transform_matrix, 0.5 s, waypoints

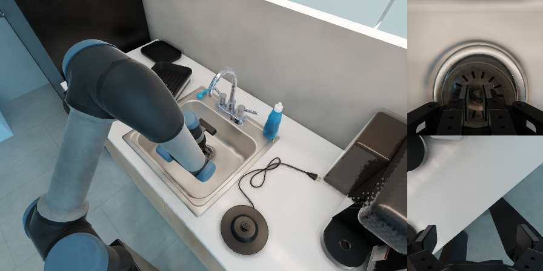R 327 -253 304, -1 -1 -100, -66 -75 1, 85. L 549 419 -120, 26 0 -97, 0 -100 0, 15. Camera 150 -7 746, 43 45 -79, 71 -70 -1
right matrix: 0.750 -0.661 -0.006 0.327 -0.661 -0.750 -0.013 -0.253 0.004 0.014 -1.000 0.304; gripper: 0.085
left matrix: 0.967 -0.004 0.255 0.549 -0.004 -1.000 -0.001 0.419 0.255 0.000 -0.967 -0.120; gripper: 0.015

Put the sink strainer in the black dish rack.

right matrix: 0.750 -0.661 -0.007 0.327 -0.661 -0.750 -0.013 -0.253 0.003 0.014 -1.000 0.304
left matrix: 0.967 -0.004 0.257 0.470 -0.004 -1.000 -0.001 0.420 0.257 0.000 -0.967 0.034; gripper: 0.000
